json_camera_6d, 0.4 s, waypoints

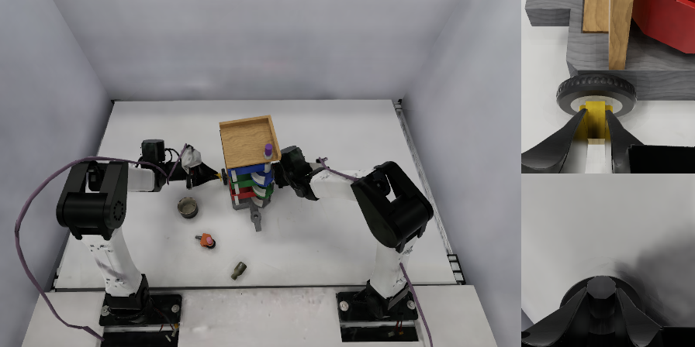R 45 -16 970, -15 -23 96, 14 96 25, 16. L -145 3 932, 95 -7 31, 21 87 -45, 12. Camera 852, 1 -53 -85
{"right": {"position": [0.045, -0.016, 0.970], "rotation": [0.979, -0.172, 0.112, 0.140, 0.958, 0.250], "gripper": 0.016}, "left": {"position": [-0.145, 0.003, 0.932], "rotation": [0.235, -0.491, -0.839, 0.210, 0.868, -0.449], "gripper": 0.012}}

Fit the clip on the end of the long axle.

{"right": {"position": [0.045, -0.016, 0.970], "rotation": [0.978, -0.174, 0.111, 0.142, 0.958, 0.250], "gripper": 0.000}, "left": {"position": [-0.144, 0.002, 0.929], "rotation": [0.225, -0.479, -0.849, 0.200, 0.875, -0.441], "gripper": 0.024}}
